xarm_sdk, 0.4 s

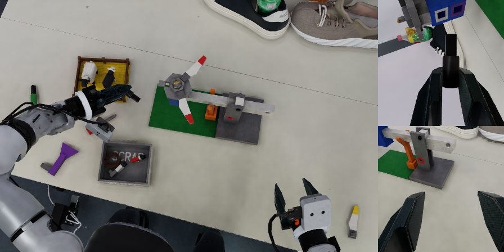R 247 -226 151, 83 43 -36, 46 -89 -1, 54. L 360 164 137, 69 -68 -27, 1 37 -93, 14. Camera 79 -60 947, 28 8 -96, 27 -96 0
right.set_servo_cartesian([247.4, -226.2, 150.7, -177.8, -68.8, 25.1])
right.set_gripper_position(558)
left.set_servo_cartesian([360.4, 163.7, 137.2, -106.0, 15.3, -139.0])
left.set_gripper_position(148)

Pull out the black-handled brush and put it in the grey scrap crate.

right.set_servo_cartesian([247.4, -226.0, 150.7, -177.8, -68.8, 25.1])
right.set_gripper_position(562)
left.set_servo_cartesian([323.5, 171.8, 133.7, -120.6, 21.5, -156.5])
left.set_gripper_position(0)
